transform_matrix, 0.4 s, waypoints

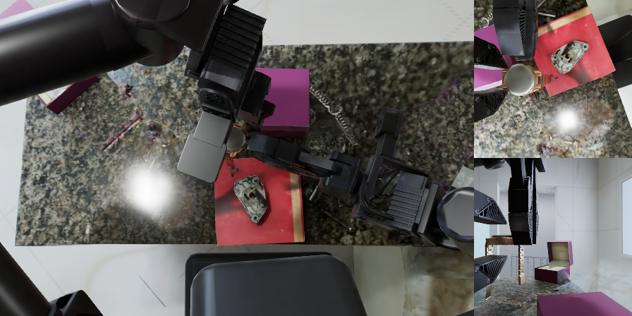R 306 10 170, 34 94 0, 0 0 -100, 41. L 348 36 175, 0 0 -100, 34 94 0, 27. Camera 152 8 886, 19 4 -98, 0 -100 -4
right matrix: 0.939 0.000 0.343 0.306 -0.343 -0.001 0.939 0.010 0.000 -1.000 -0.001 0.170; gripper: 0.041
left matrix: -0.940 0.340 0.004 0.348 0.340 0.940 -0.003 0.036 -0.005 -0.001 -1.000 0.175; gripper: 0.027

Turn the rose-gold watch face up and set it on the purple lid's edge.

right matrix: 0.941 -0.006 0.338 0.308 -0.338 -0.002 0.941 0.022 -0.005 -1.000 -0.004 0.171; gripper: 0.026
left matrix: -0.940 0.341 0.004 0.348 0.341 0.940 -0.003 0.036 -0.005 -0.001 -1.000 0.175; gripper: 0.016
